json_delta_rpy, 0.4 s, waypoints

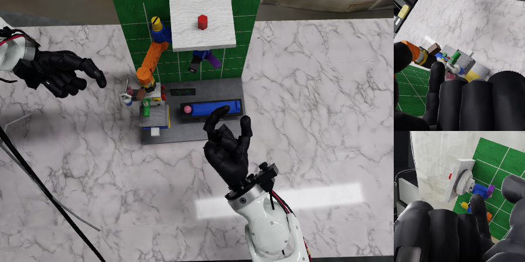R 442 -107 319, 93 -37 1, -32 -82 -47, 30, tips -18 -136 198, -6 -170 192, -30 -137 94, -13 -136 82, 2 -128 80. L 520 176 328, -30 -95 3, 3 -4 -100, 32, tips -36 146 187, -25 177 183, -29 139 86, -18 136 76, 1 130 70. Camera 165 -24 1124, 29 0 -96, -2 -100 0

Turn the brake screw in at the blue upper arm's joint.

{"done": true}
